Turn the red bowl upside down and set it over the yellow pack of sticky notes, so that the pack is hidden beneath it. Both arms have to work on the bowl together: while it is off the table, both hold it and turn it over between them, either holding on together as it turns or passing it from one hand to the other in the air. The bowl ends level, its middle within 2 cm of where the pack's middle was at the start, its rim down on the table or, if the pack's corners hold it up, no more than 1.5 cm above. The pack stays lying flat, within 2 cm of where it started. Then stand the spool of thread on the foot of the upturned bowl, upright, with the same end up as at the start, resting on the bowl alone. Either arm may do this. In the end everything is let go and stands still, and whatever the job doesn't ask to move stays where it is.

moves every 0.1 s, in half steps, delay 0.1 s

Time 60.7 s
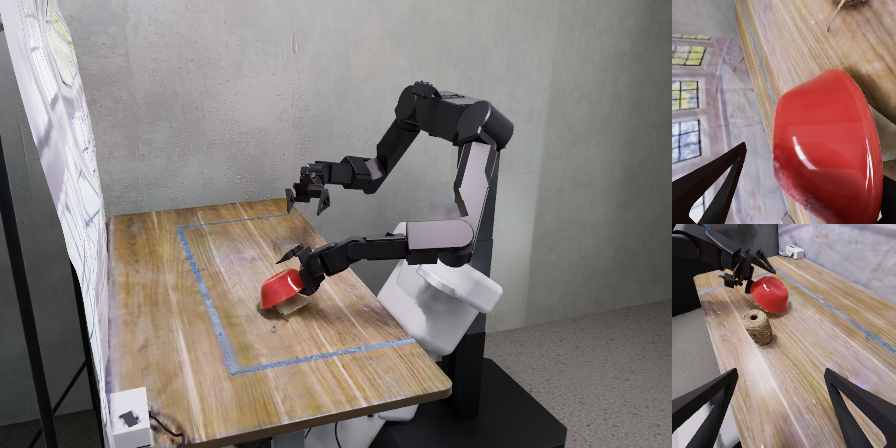C520 R478662722478553418403500526097e534652822 L470683642424554536549584478091e582640614

L532500482
L538510480
L545526485
L531526493
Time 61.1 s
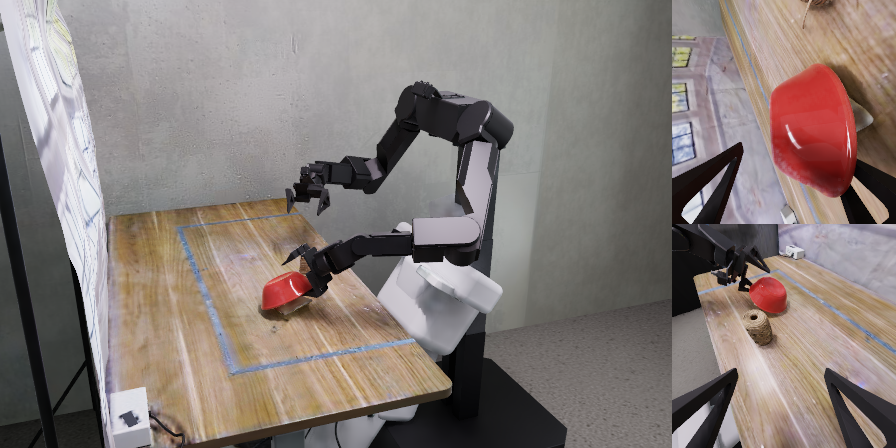C520 R478662722478553418403500526097e534652822 L476684638424556534550583475093e585638611

L520522496
L512516497
L515522492
L519530490
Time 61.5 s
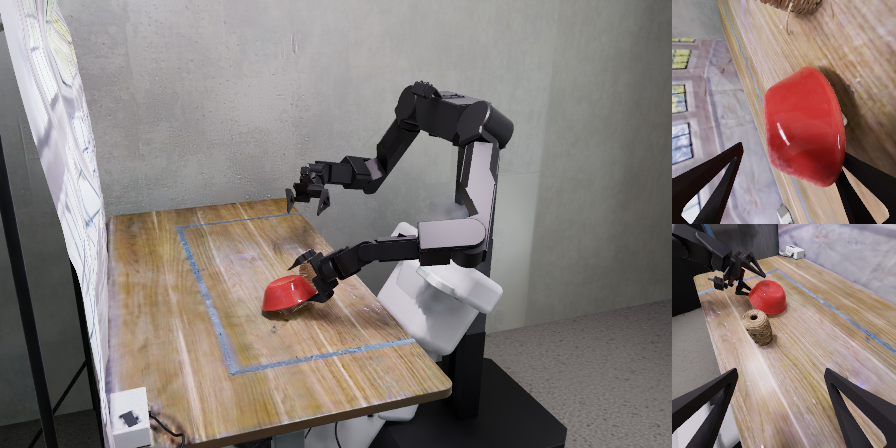C520 R478662722478553418403500526097e534652822 L479686638424555536549584475093e588639610

L513526489
L509526489
L509528487
L511530491
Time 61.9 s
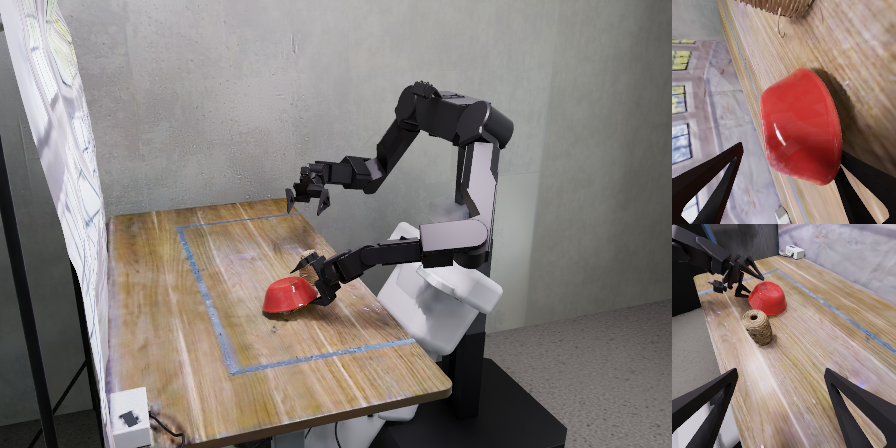C520 R478662722478553418403500526097e534652822 L480688637424554536548584475093e590639610

L509532493
L510532495
L508526495
L506520497
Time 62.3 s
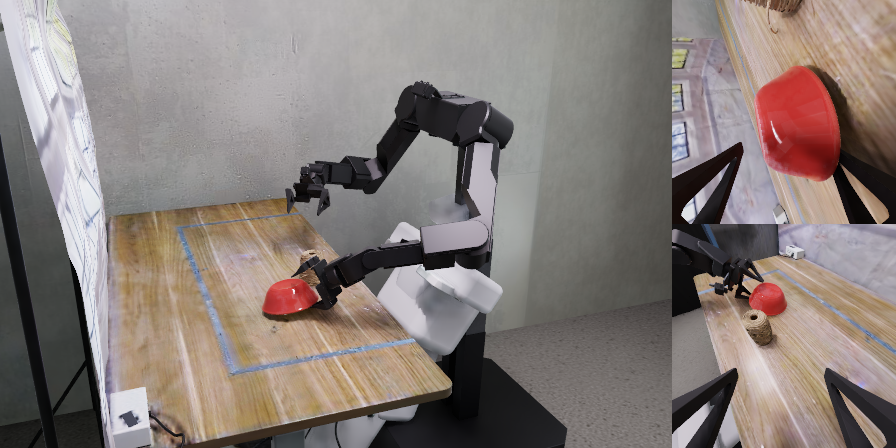C520 R478662722478553418403500526097e534652822 L481690636424555535549584475093e590640611

L504516498
L504516498
L504516498
L504514500
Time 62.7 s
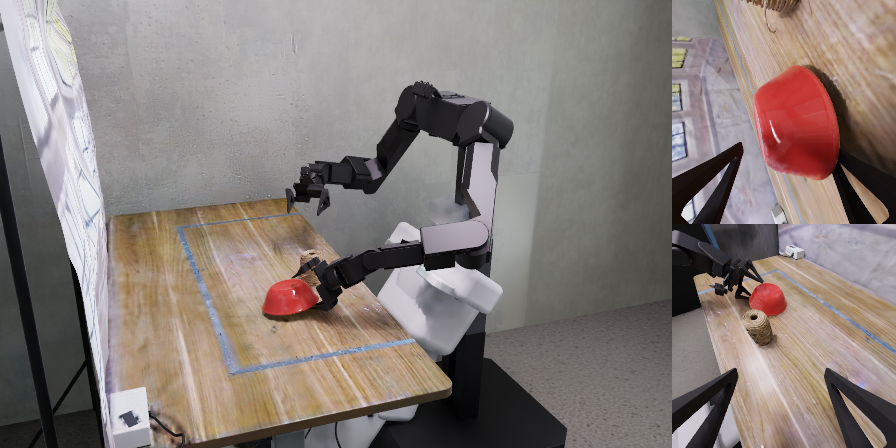C520 R478662722478553418403500526097e534652822 L481691635424555535549584475093e590640611

L504514502
L500508504
L498502504
L498500504
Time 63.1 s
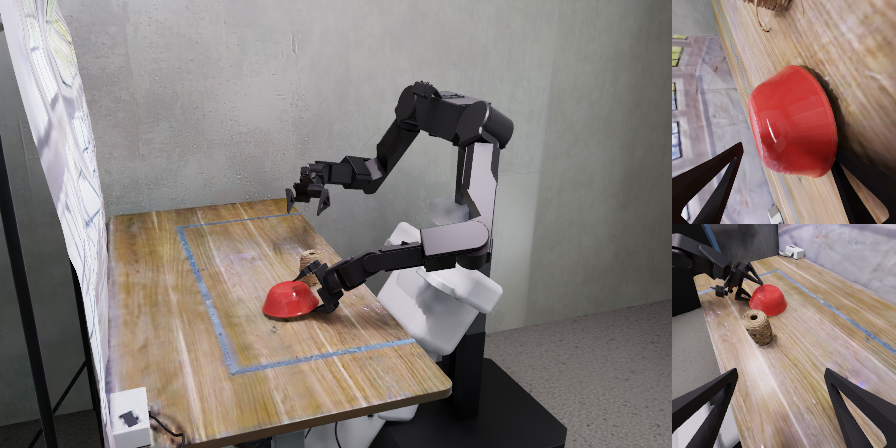C520 R478662722478553418403500526097e534653822 L481693635425556535550583476093e590640611

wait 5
R503504492 L504500500
R506508485500502500500 L508500497
R518516464498506500500 L519500492
R532522444496506500500 L528498483
R554526424494504497500 L534488478
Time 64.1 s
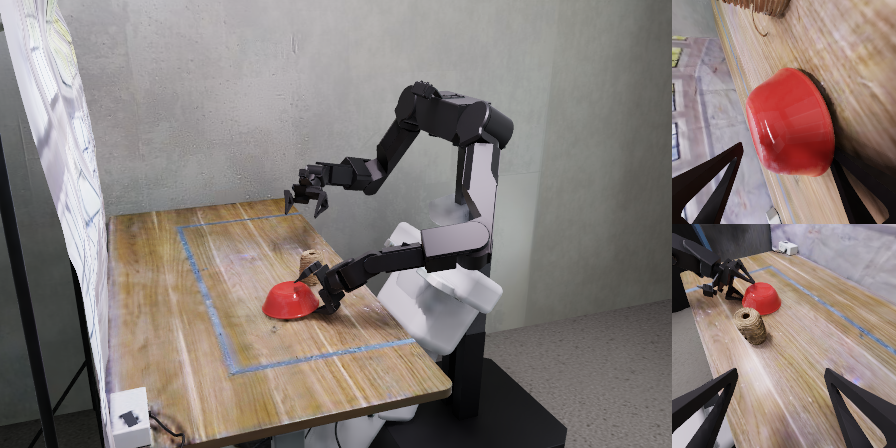C520 R477665719473554420405498531097e535655819 L484694636425556536550583476093e592640611

R560532423496504496500 L533480472
R555526432496502496500 L528476477
R551522432496504496500 L532462478
R549526432496506498500 L540450480
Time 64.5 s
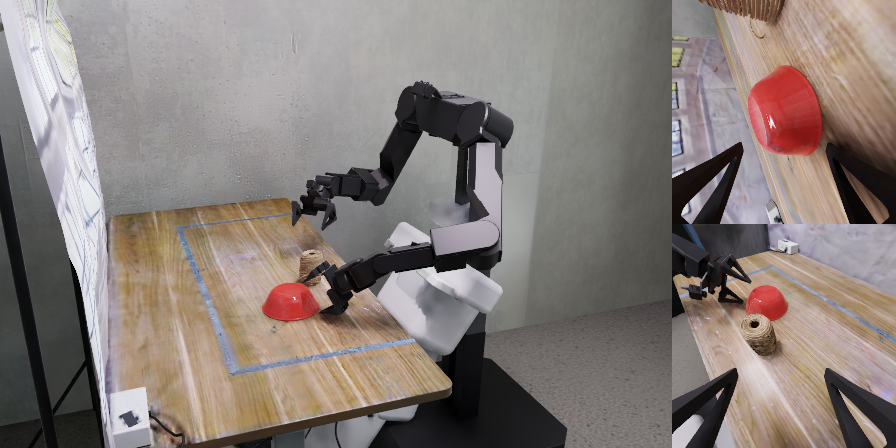C520 R482671708468554422407498537097e539663809 L489691633425555536550583477093e598638608

R555524432494504497500 L542448475
R548520446495502494500 L534450478498500504506
R534514464 L529454487500500502506
R527510471498502498500 L527462489
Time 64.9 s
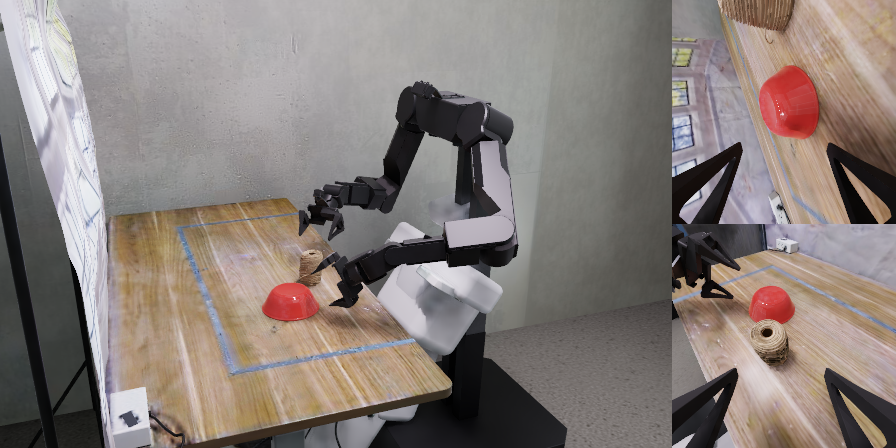C520 R488674698466553423408499540097e542667801 L496683630425555536550583477098e605634604

R525512473 L523466487
R529512475 L519472488
R524512481498502496500 L517478490
R521514486 L513480491
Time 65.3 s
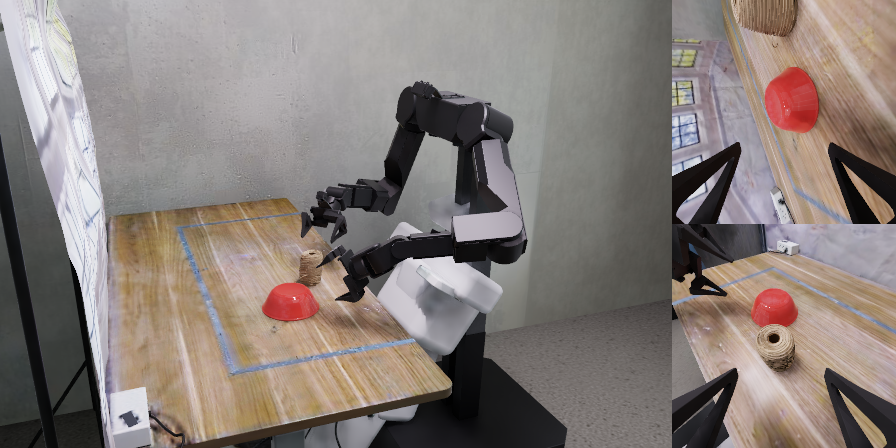C520 R489675695464553423409498542097e544668798 L499679628424555536550584477098e608631602

R524514483 L513480491
R520512484 L513480491
R519514486 L515480490
R519514486 L513482491
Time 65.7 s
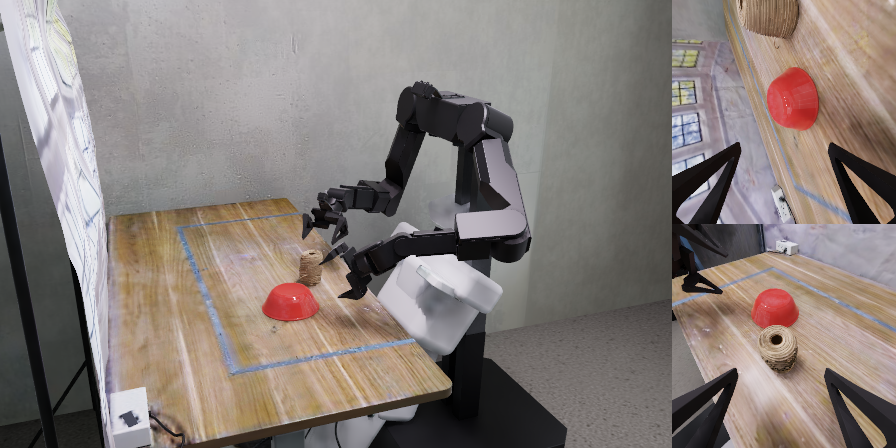C520 R490675694464553423409499542097e544669797 L500677627424555536550584477098e610629601

R519512488 L509486493
R517510490 L506492495
R517510492 L506492495
R515510494 L506494495
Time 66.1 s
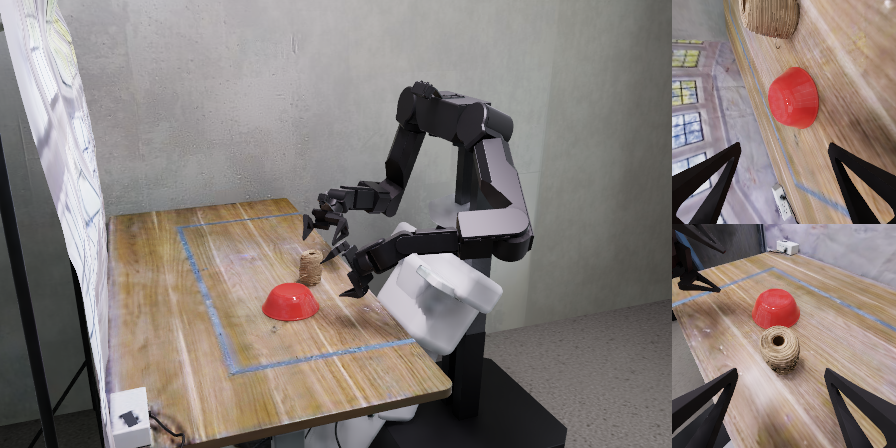C520 R491675693464553423409499542097e545669797 L501676627424555536550584477098e611628601

R515510494 L504494496
R515510494 L502498496
R511508495
R506504495
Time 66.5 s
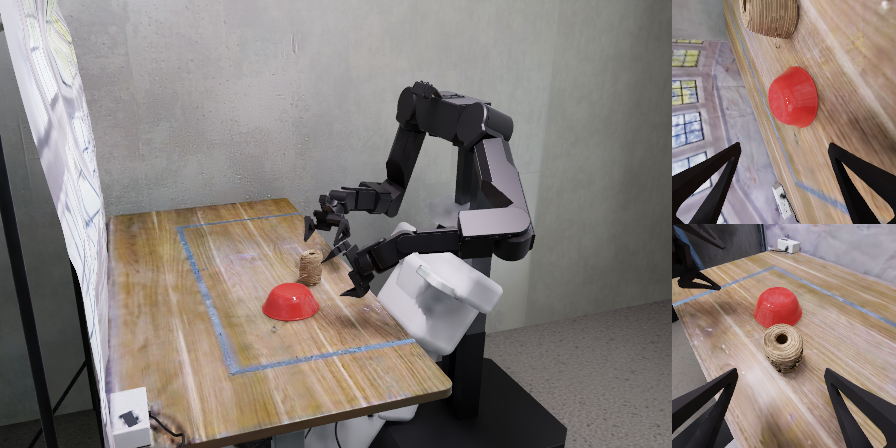C520 R492676693465553423409500541097e546670796 L502675627424555535550583477098e611628601

hold
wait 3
R497506492
R492512485
R485522469
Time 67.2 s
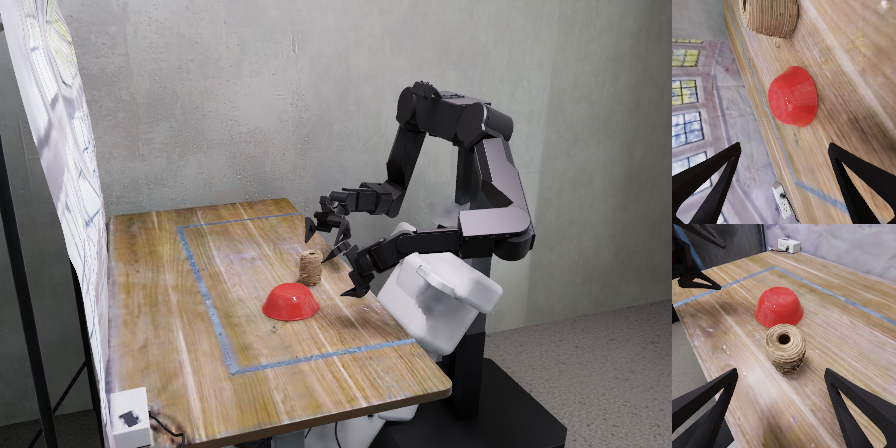C520 R493678691465553423409501542097e546670794 L502675626424555535550583477098e611628601

R475524458
R476512468
R473502473
R473504475
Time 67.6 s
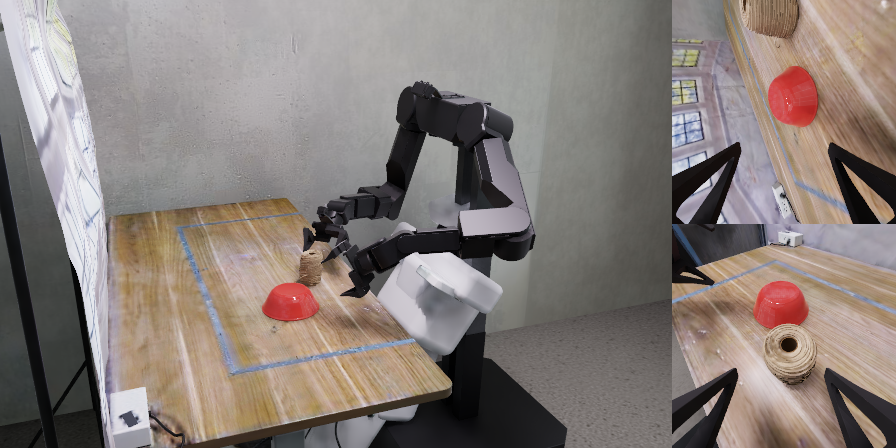C520 R491684686465553423409502542097e545671790 L502675626424555535550583477098e611628601

R477508472
R479500476
R480498482
R480496484
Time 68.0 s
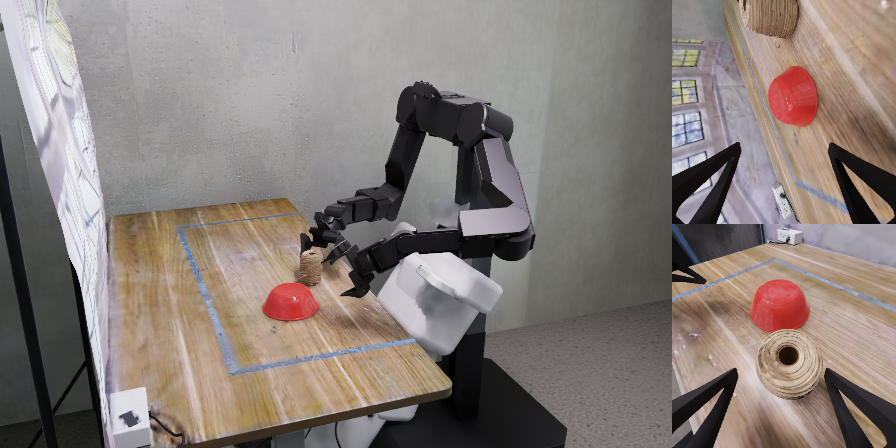C520 R489687682465554423409502542097e543671786 L502675626424555535550583477098e611628601

R480494484
R482494484
R480492484
R485490488
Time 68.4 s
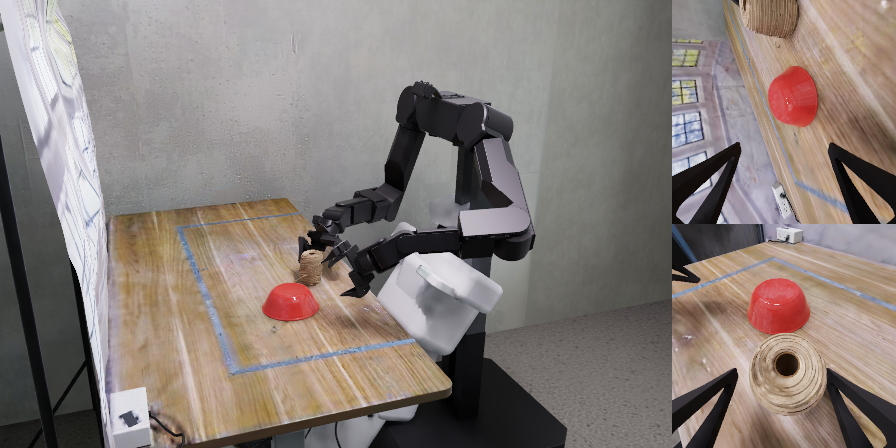C520 R488689680465554423409502542097e542670785 L502675626424555535550583477098e611628601

R485488490
R485488490
R485486492498500504493
R485484494498500504493
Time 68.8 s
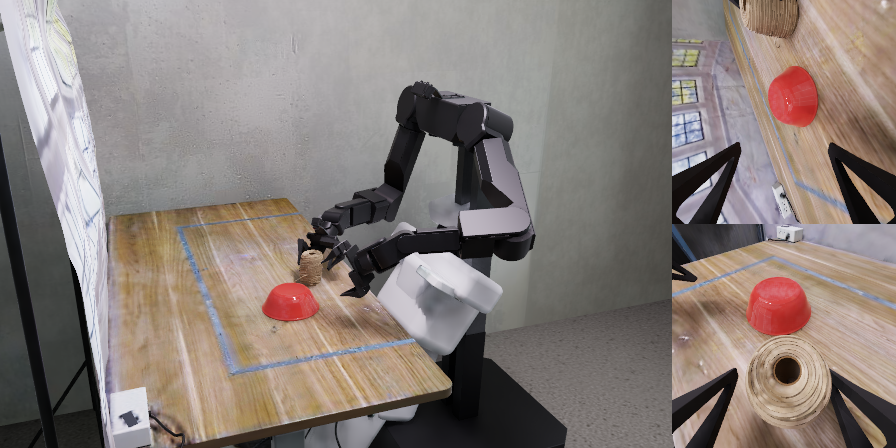C520 R487690679465554423409502542094e542670784 L502675626424555535550583477098e611628601

R487482493498500504495
R487482495
R487484495
R487484495
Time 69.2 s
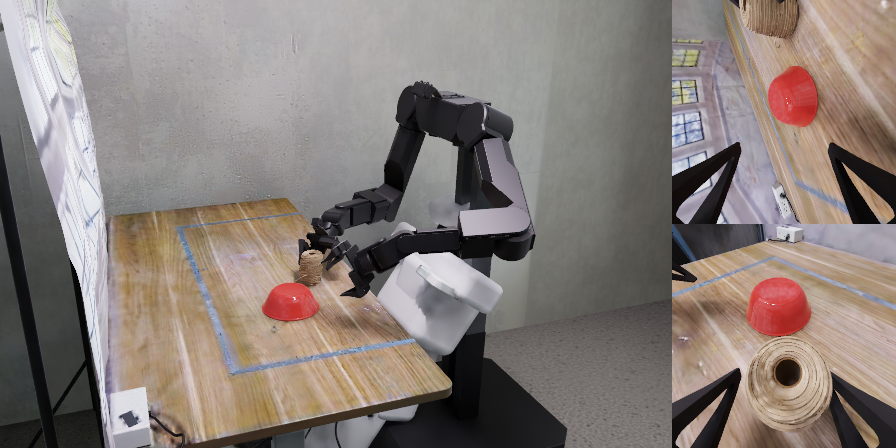C520 R487689678465554423409502542090e541670783 L502675626424555535550583477098e611628601

R490486497500500504460
R494492499500500502460
R500496498500500500460
R500498500500500500460
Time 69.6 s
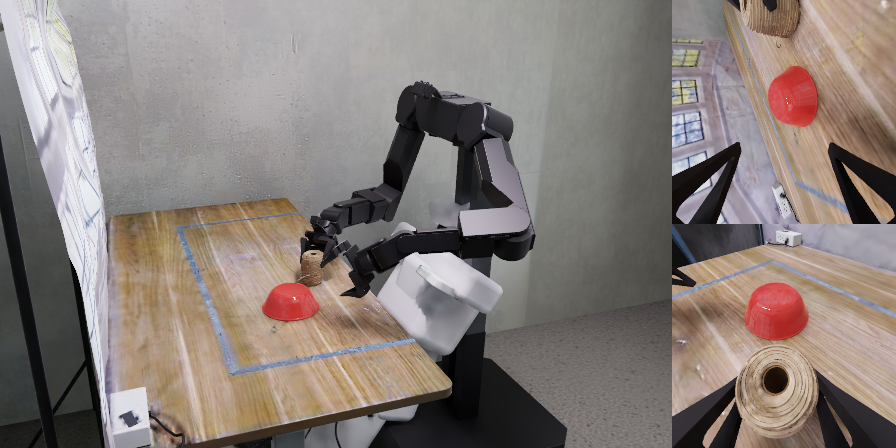C520 R486688678464553423409500542065e540670783 L502675626424555535550583477098e611628601

R500496498498500500460
R500496498500500500460
hold
hold
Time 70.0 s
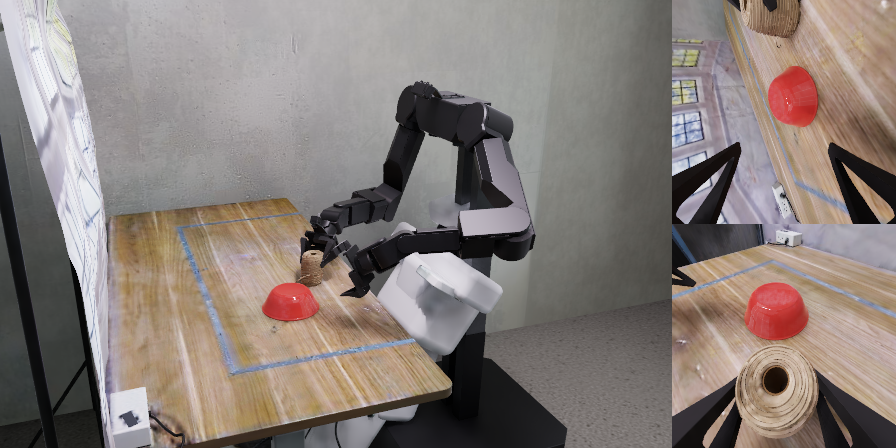C520 R486688678464553423409500542065e540670783 L502675626424555535550583477098e611628601

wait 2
R498486498
R498476496
R495446492
R495416489
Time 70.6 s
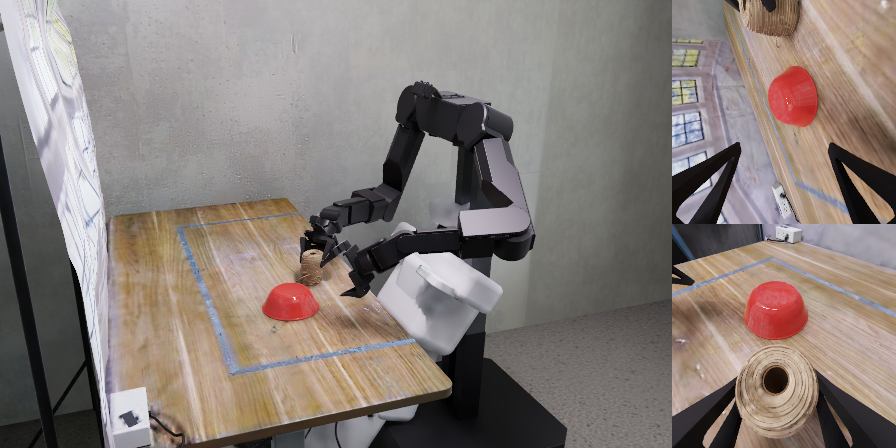C520 R486687678466557425409500542065e539669781 L502675626424555535550583477098e611628601

R486398467492500505490
R479398452492500505490
R473426441492500503490
R471454435494502503490
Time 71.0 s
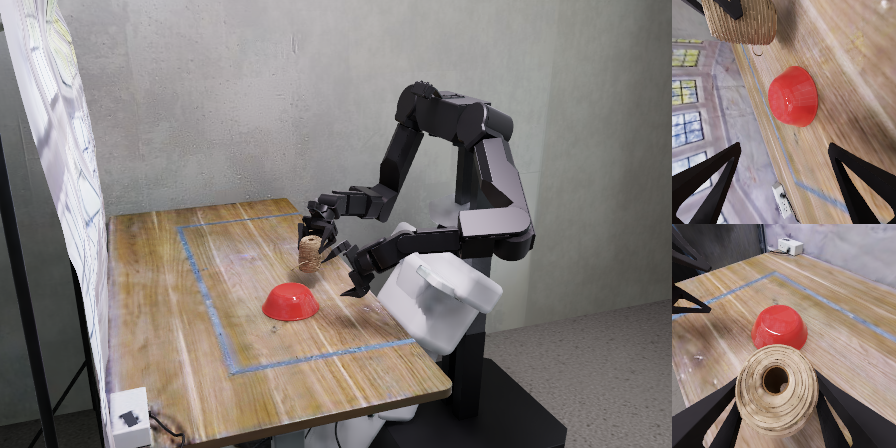C520 R484669669465553423409499541065e534667773 L502675626424555535550583477098e611628601

R472488447
R472504447
R469504441
R471502433e456462448
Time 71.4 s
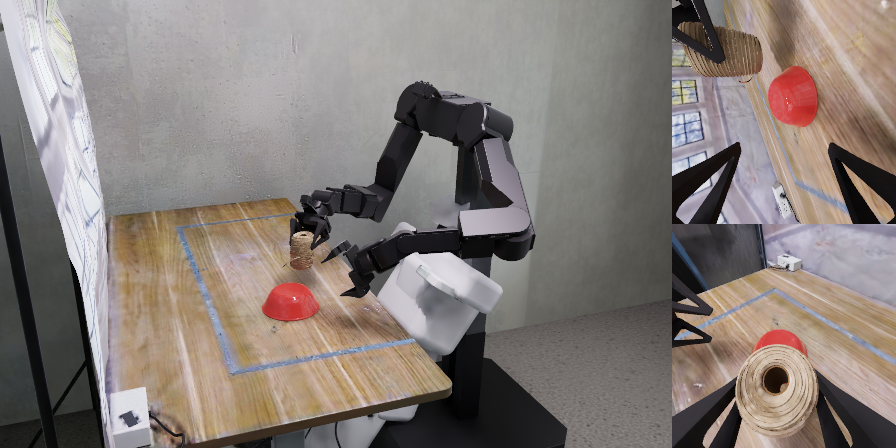C520 R478666658464553423409500542065e528662762 L502675626424555535550583477098e611628601

R474504432e456458450
R476514442
R479522452
R486528463
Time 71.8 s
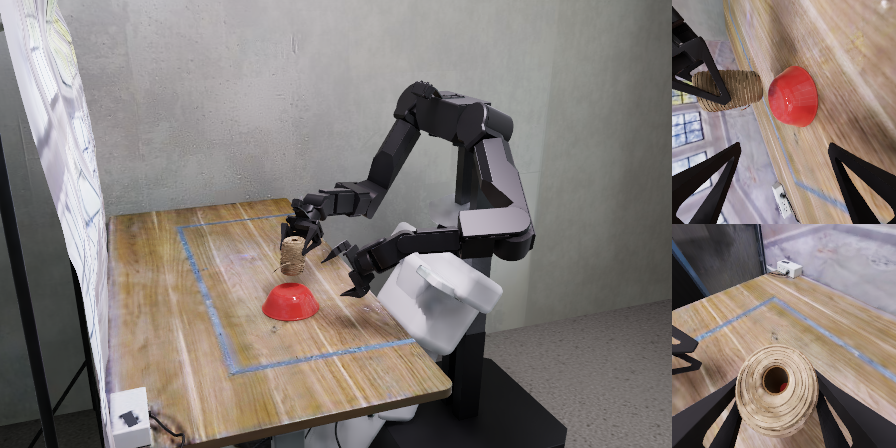C520 R473665645464552423409500542065e522656753 L502675626424555535550583477098e611628601

R487528475
R488530483e477476490
R491524487e475476495
R490516497
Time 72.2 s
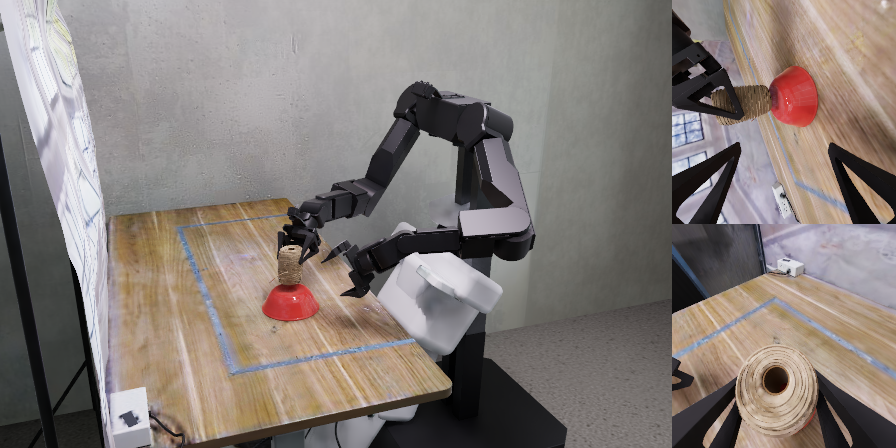C520 R473669638465552422409501541065e519652749 L502675626424555535550583477098e611628601

R485520508
R487522505
R489524505
R490520501e482486504
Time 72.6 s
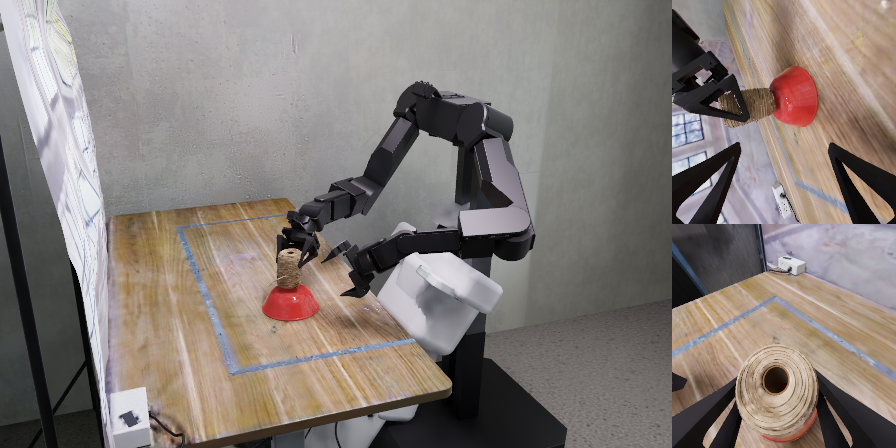C520 R471671639464553423409500543064e517650748 L502675626424555535550583477098e611628601

R494516501e482484504
R491514507
R482516518
R484518520
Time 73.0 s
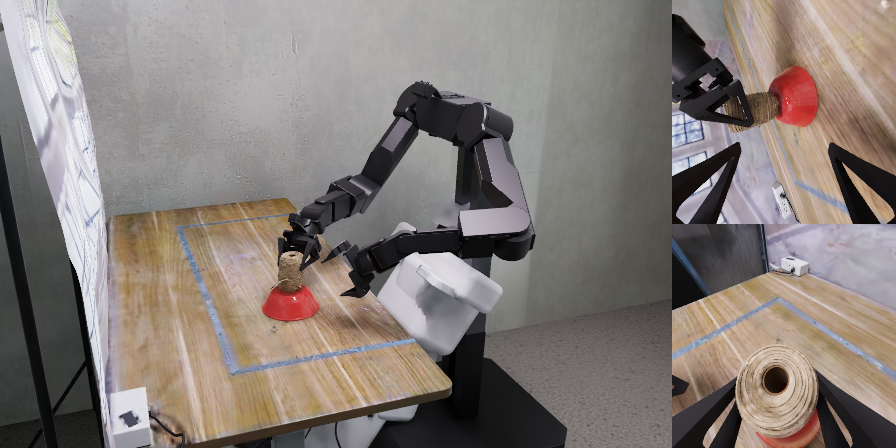C520 R472672636465552422409501541064e516648747 L502675626424555535550583477098e611628601

R486514518
R486512518
R486512516
R486512516
R489510513
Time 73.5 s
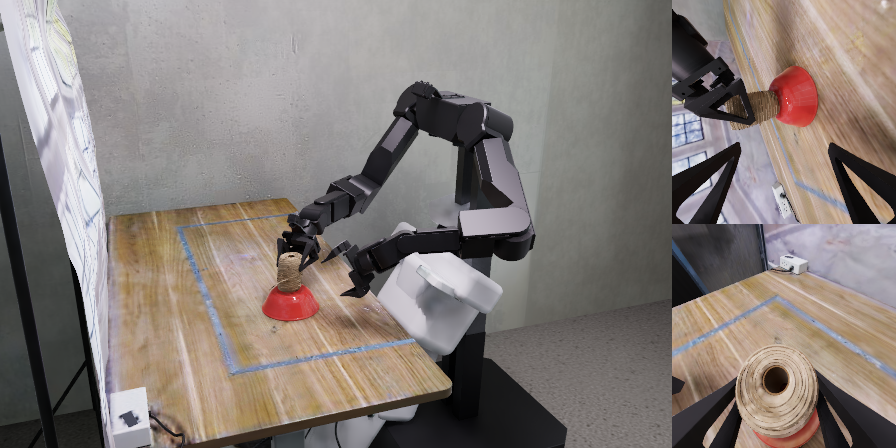C520 R471673638465553423409500542064e516648747 L502675626424555535550583477098e611628601

R495506507
hold
hold
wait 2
R498502502500500500528
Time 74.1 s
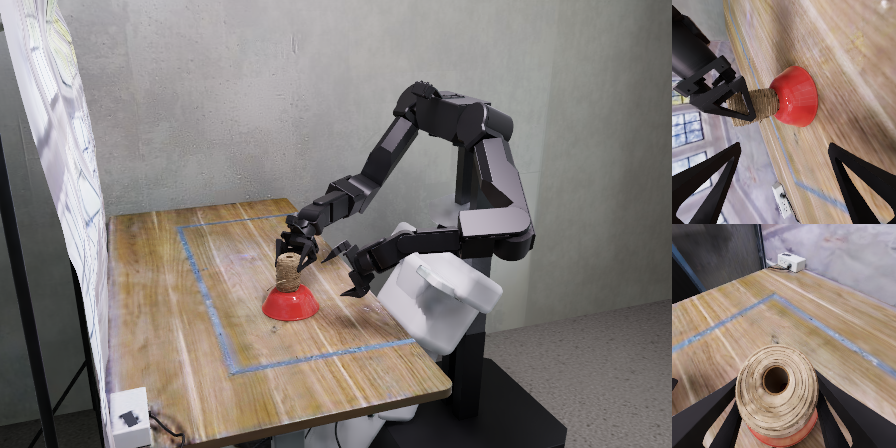C520 R471673638464553423409500542064e516648748 L502675626424555535550583477098e611628601

R498502502500500500528
R500502502500500500525
R500502502500500500506
hold
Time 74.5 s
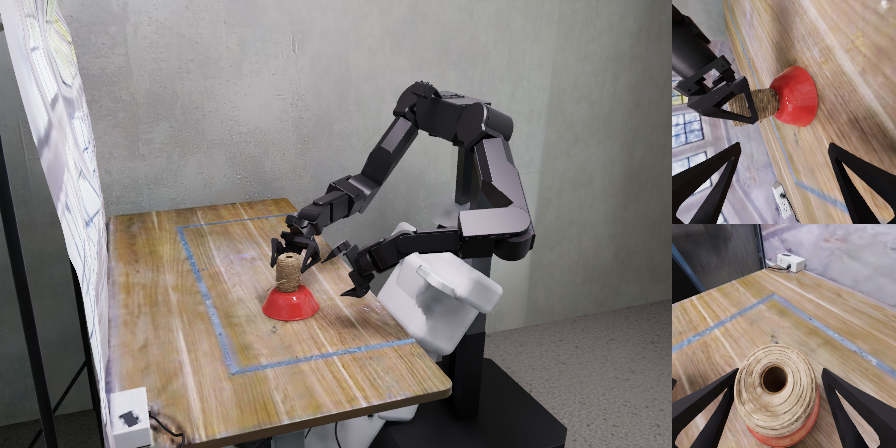C520 R470673638464553423409500542091e515649748 L502675626424555535550583477098e611628601

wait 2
R505496508
R510490515
R518472532
R531464543
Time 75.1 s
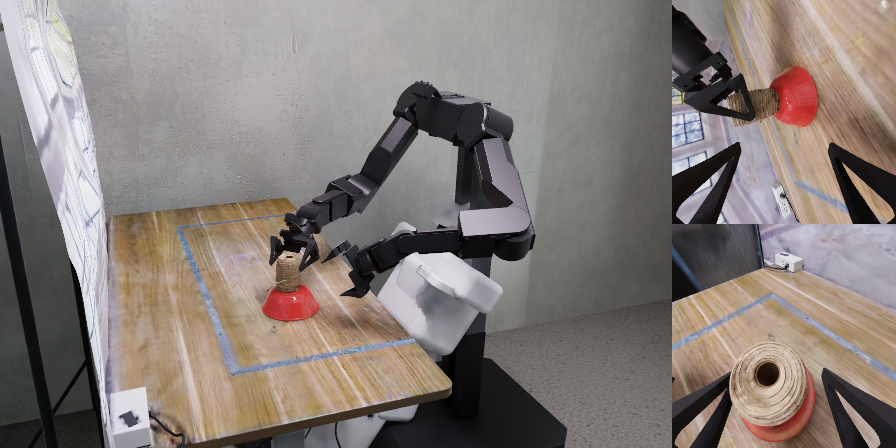C520 R470671642463554424410498543091e515650752 L502675626424555535550583477098e611628601

R542456556496498498506e507526566
R543446562494498499506e506524570
R541440558494496505506
R545448547494496501500
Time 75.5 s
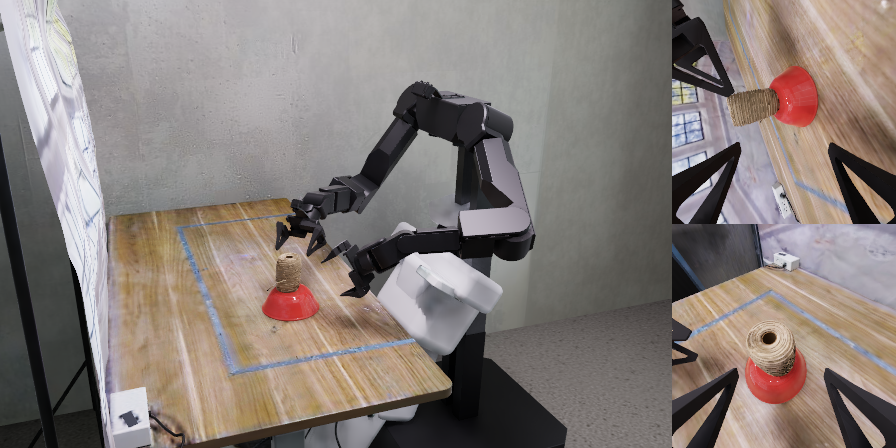C520 R475664655463555425410498543097e516653763 L502675626424555535550583477098e611628601

R537462530494496501500
R524470521494498501500
R511484513
R509492505
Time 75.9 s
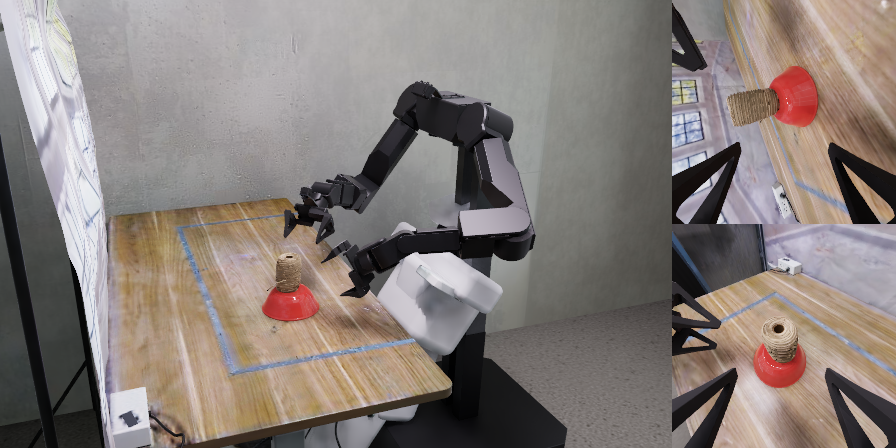C520 R480659659464553423409498542098e517655768 L502675626424555535550583477098e611628601

R506500503
R506500503
R506500501
hold
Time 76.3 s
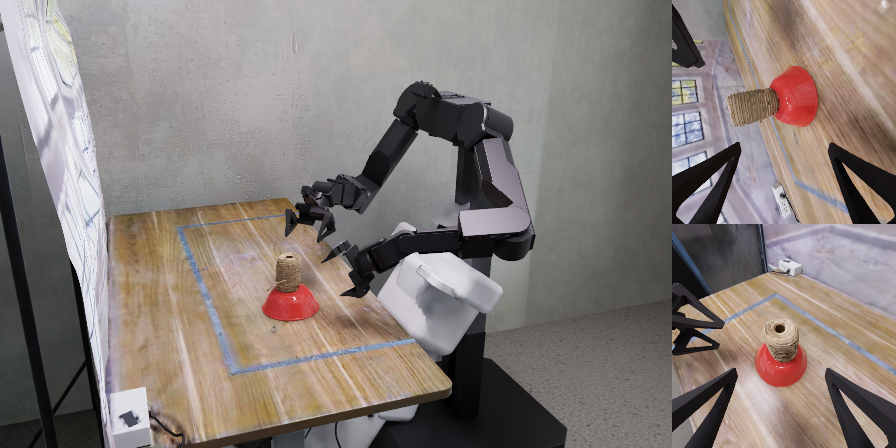C520 R480659659464553423409499542098e517655768 L502675626424555535550583477098e611628601

hold
hold
hold
hold
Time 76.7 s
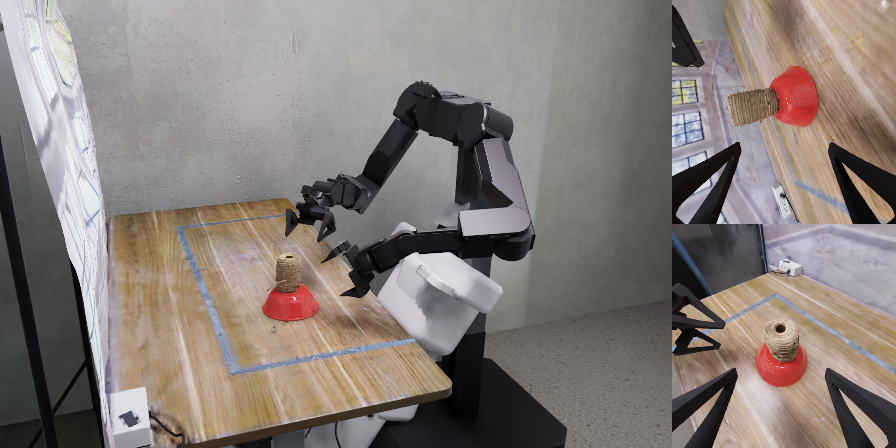C520 R480659659464553423409499542098e517656769 L502675626424555535550583477098e611628601

hold
hold
hold
hold
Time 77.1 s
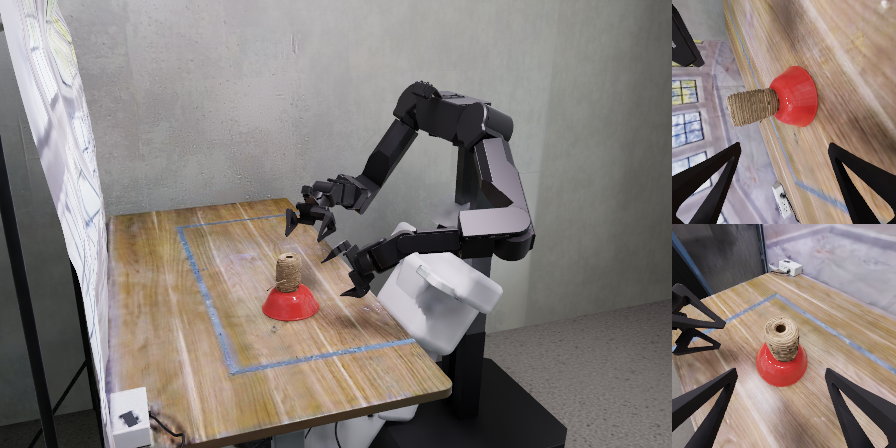C520 R480659659464553423409499542098e517656769 L502675626424555535550583477098e611628601

hold
hold
hold
hold
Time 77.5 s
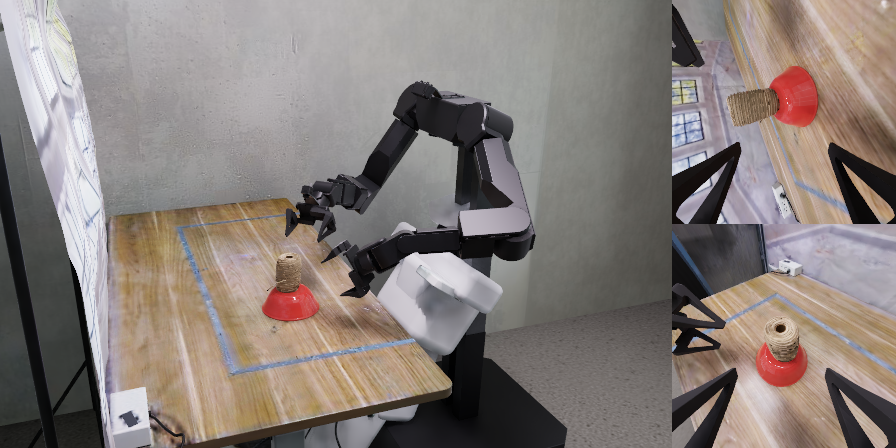C520 R480659659464553423409499542098e517656769 L502675626424555535550583477098e611628601

hold
hold
hold
hold
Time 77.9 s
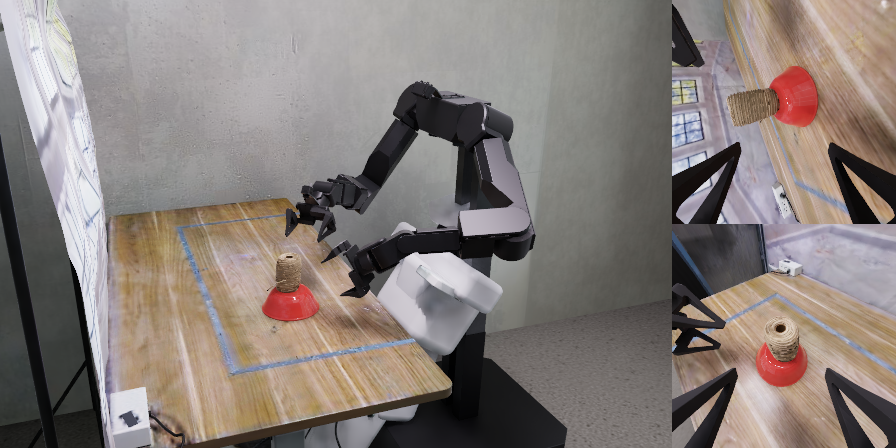C520 R480659659464553423409499542098e517656769 L502675626424555535550583477098e611628601

done
